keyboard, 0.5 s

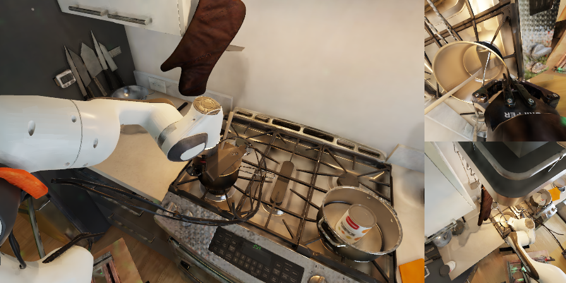R -43 663 515, -8 98 16, -72 5 -69, 7. Camera 788, 0 70 71, 100 1 0

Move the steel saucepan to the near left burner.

> d1 r1 w1 z31
